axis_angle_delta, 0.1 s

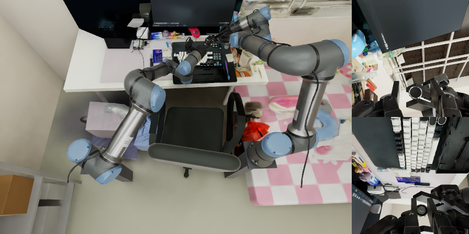R 705 -263 222, 11 77 -63, -99 6 -11, 15. L 704 -241 222, 78 -63 -1, -10 -14 98, 42. Camera -249 6 1101, 42 0 -91, -3 -100 -1

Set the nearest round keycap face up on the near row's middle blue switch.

right position: 0.0 0.0 0.0; rotation: 0.94 -0.30 0.17 0.1; gripper: 0.0
left position: 0.0 0.0 0.0; rotation: -0.91 -0.31 -0.26 0.1; gripper: 0.1
